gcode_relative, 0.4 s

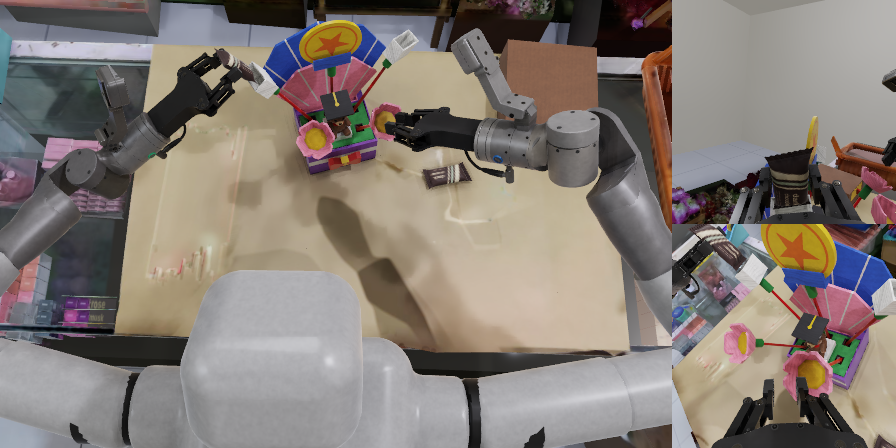R 404 -121 275, 39 77 -50, 72 -59 -36, 21. L 480 130 302, 57 -77 29, -82 -55 17, 35. Camera 2 -45 1040, 31 1 -95, 2 -100 -1

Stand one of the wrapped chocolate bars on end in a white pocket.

T1 G91 G1 X0.0 Y0.0 Z0.0 A0.0 B0.0 C0.0 S21.4
T2 G91 G1 X0.3 Y-2.2 Z-3.9 A0.0 B0.0 C0.0 S21.4
